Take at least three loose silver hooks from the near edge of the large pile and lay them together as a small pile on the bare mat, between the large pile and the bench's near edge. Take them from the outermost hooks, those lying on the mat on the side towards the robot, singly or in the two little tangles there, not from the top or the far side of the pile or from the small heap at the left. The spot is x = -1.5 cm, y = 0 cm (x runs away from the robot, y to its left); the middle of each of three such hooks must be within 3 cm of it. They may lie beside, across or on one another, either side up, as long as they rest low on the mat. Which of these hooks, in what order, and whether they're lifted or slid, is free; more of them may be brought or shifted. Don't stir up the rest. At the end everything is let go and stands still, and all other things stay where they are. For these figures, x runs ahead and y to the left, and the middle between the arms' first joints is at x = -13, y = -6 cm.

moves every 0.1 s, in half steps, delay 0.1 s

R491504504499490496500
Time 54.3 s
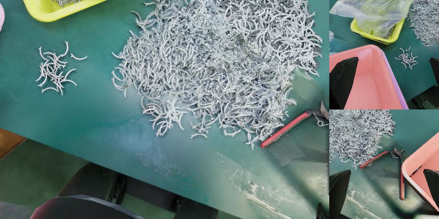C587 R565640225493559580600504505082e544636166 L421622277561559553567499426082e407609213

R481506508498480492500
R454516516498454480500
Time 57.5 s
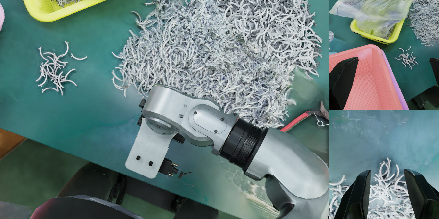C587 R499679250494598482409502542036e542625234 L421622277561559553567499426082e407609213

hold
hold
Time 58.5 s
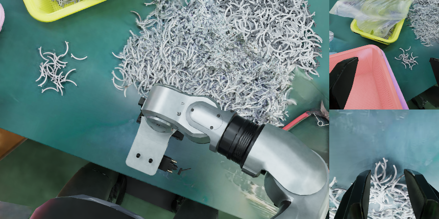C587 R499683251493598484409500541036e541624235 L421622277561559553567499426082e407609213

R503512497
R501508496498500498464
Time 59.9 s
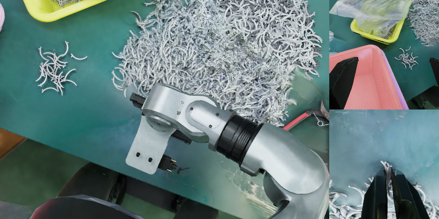C587 R498684251492598484409499541006e540624236 L421622277561559553567499426082e407609213

R505508495
R498504490498498498495
R491500486
R474500475500492498495
R455500465500486498495
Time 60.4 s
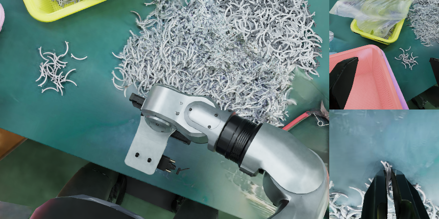C587 R497684251492598483409500541006e540624236 L421622277561559553567499426082e407609213

R442502462500484500495
R438502461500484498495e451498519
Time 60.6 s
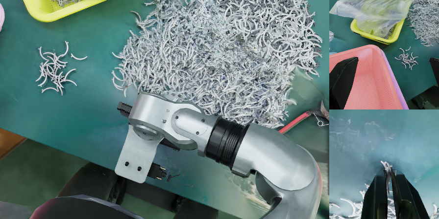C587 R492683247493598482407500537006e537625237 L421622277561559553567499426082e407609213

R445502465500484498495e451492519
R454502469500486498495
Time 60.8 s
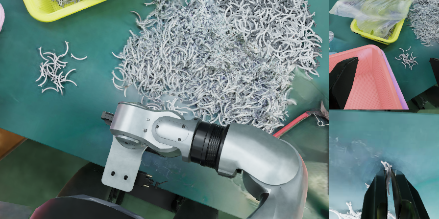C587 R487683244495598483405500531006e533625238 L421622277561559553567499426082e407609213

R470504476498492498495
R479502486
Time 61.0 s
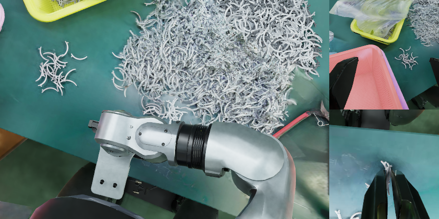C587 R483683241495598482404500526006e529625239 L421622277561559553567499426082e407609213

R493502497
Re495490505
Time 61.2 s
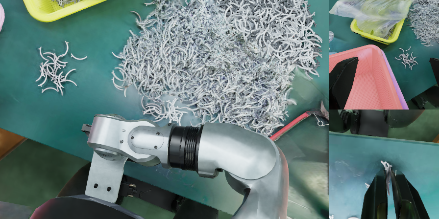C587 R480684240495598482403500526006e527625240 L421622277561559553567499426082e407609213

Re497490505
hold
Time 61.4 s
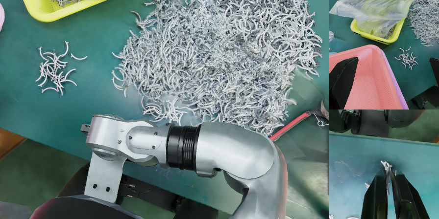C587 R481684241497598482403501526006e527625240 L421622277561559553567499426082e407609213

hold
hold
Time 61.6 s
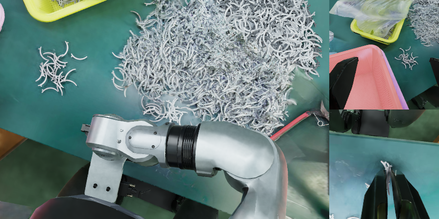C587 R481684240496598482403501526006e527624240 L421622277561559553567499426082e407609213

hold
R500500498500498500517
R500500498500498500517
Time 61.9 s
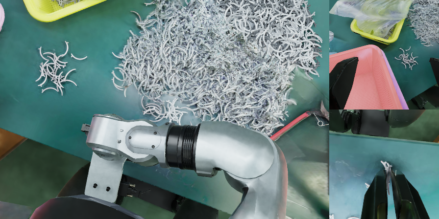C587 R481684240497598482403501526008e527624240 L421622277561559553567499426082e407609213

R500500498500498500513
hold
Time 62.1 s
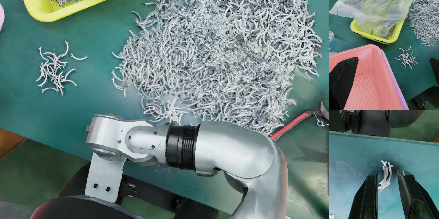C587 R481684240497598482403502526021e527624240 L421622277561559553567499426082e407609213

hold
hold
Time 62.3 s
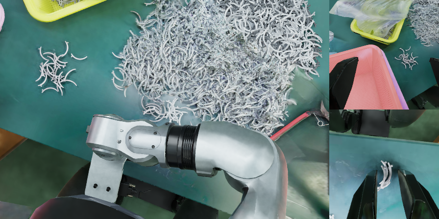C587 R481684240497598482403501526022e527624240 L421622277561559553567499426082e407609213

hold
R500488500
R500474500
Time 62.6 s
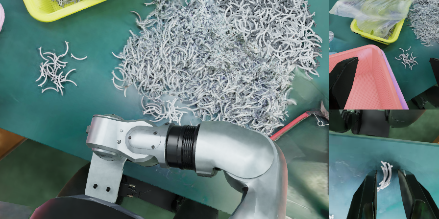C587 R481684240497598482403501525022e527624240 L421622277561559553567499426082e407609213

R498456500500502502512
R498446502500504502512
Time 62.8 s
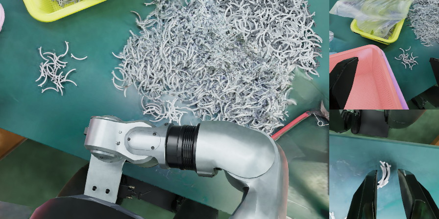C587 R481681240496598482403501524025e527623241 L421622277561559553567499426082e407609213

R498450502500502500515e505456513
R498458502500502500510e501454512
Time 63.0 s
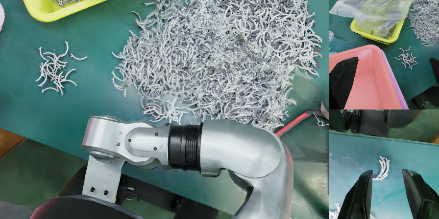C587 R481677240496598483403500524035e528620242 L421622277561559553567499426082e407609213

R502478500498504500505
R503492497
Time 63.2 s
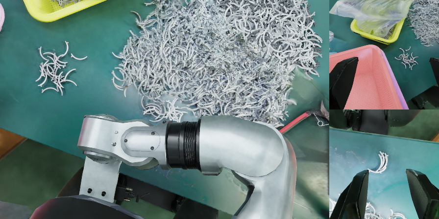C587 R481673240497598483403501524041e527616243 L421622277561559553567499426082e407609213

R502498502
hold
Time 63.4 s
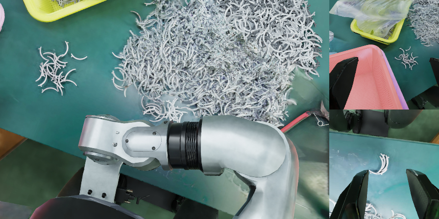C587 R481673240496598482403501524041e528616243 L421622277561559553567499426082e407609213

hold
hold
hold
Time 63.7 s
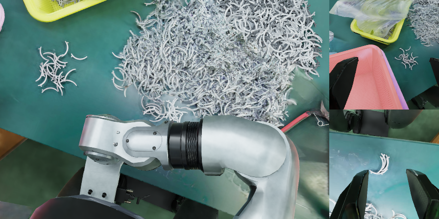C587 R481673240496598482403501525041e528616243 L421622277561559553567499426082e407609213

hold
hold
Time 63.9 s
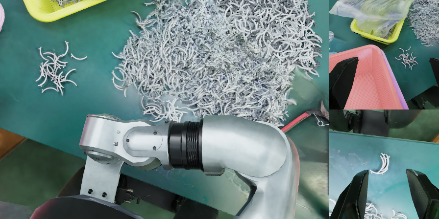C587 R481673240496598482403501525041e528616243 L421622277561559553567499426082e407609213

hold
hold
